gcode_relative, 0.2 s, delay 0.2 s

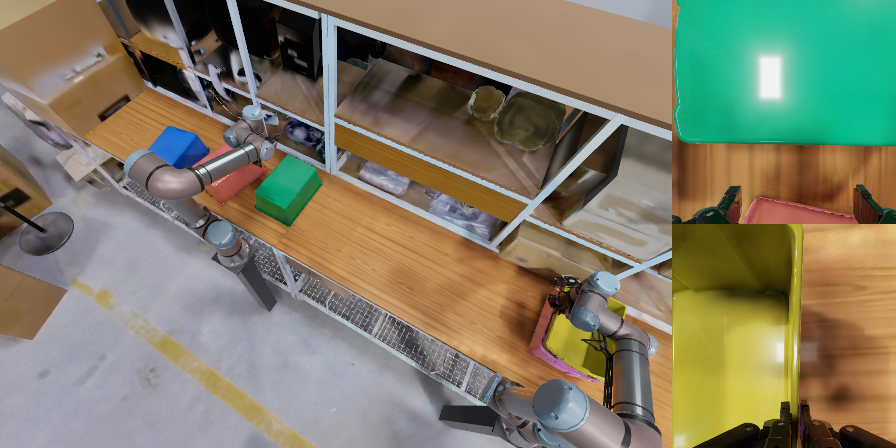R 419 -646 179, 0 -9 -100, 5 99 -9, 9. L 438 790 195, 0 -1 -100, -100 1 0, 88. Camera -303 -58 1479, 41 25 -88, 51 -86 0

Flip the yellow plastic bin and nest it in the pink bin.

T1 G91 G1 X0.0 Y0.0 Z0.0 A0.0 B-0.2 C0.0 S31.9
